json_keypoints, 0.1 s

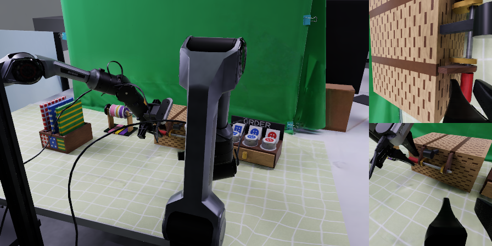R 352 -201 85, 83 44 -34, 47 -88 -1, 39. L 458 -29 73, 53 -27 -80, -83 4 -56, 25. Camera -370 -413 490, 87 31 -39, 34 -94 0
{"right": {"points": [252.1, -254.0, 125.5, 337.7, -174.6, 85.1, 365.5, -226.7, 84.8]}, "left": {"points": [394.7, 4.1, 169.7, 439.4, -27.8, 60.6, 476.9, -29.7, 86.0]}}

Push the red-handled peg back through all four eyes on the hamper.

{"right": {"points": [252.1, -254.0, 125.6, 337.6, -174.3, 85.2, 365.7, -227.0, 84.8]}, "left": {"points": [394.6, 4.8, 170.5, 438.3, -28.3, 61.3, 476.8, -30.1, 87.1]}}
